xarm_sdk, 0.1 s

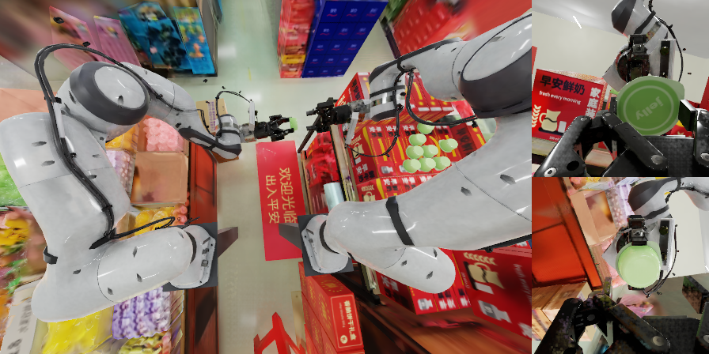R 469 -239 494, 0 97 -26, 27 25 93, 80. L 469 -177 474, 1 -97 25, -96 6 26, 67. Camera 75 2 1094, 25 -7 -97, -8 -100 5
right.set_servo_cartesian([468.8, -239.4, 493.6, 105.6, -15.2, 176.0])
right.set_gripper_position(770)
left.set_servo_cartesian([469.1, -176.5, 474.0, 46.2, -68.7, 42.2])
left.set_gripper_position(646)

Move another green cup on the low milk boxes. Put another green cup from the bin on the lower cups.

right.set_servo_cartesian([469.1, -218.3, 485.2, 105.3, -15.2, 176.1])
right.set_gripper_position(764)
left.set_gripper_position(265)
